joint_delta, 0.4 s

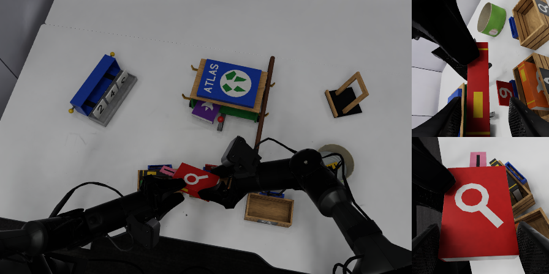R joints 25 97 -56 67 55 -80, 243 -8 174, -10 81 -58, 87 -22 -45, 62. L joints -45 75 -13 11 -39 67, 213 57 167, 57 -75 -34, -45 5 -89, 41. Camera 30 -37 944, 38 7 -92, 19 -98 0

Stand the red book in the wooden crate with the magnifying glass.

R500500500500500500459 L503528485507472501501
